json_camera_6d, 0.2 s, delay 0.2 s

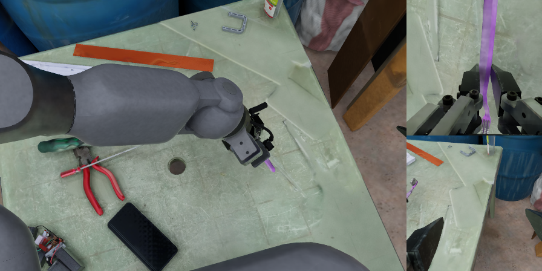R 403 -39 734, -47 -40 79, 81 -56 19, 88. L 119 15 896, 36 20 91, -79 59 18, 13. Camera 916, 0 -35 -94
{"right": {"position": [0.403, -0.039, 0.734], "rotation": [-0.361, -0.727, -0.584, 0.808, -0.556, 0.194], "gripper": 0.088}, "left": {"position": [0.119, 0.015, 0.896], "rotation": [0.501, 0.782, -0.370, -0.788, 0.589, 0.179], "gripper": 0.013}}

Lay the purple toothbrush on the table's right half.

{"right": {"position": [0.403, -0.039, 0.734], "rotation": [-0.361, -0.727, -0.584, 0.808, -0.556, 0.194], "gripper": 0.088}, "left": {"position": [0.171, 0.024, 0.930], "rotation": [0.330, 0.879, -0.345, -0.853, 0.434, 0.289], "gripper": 0.000}}
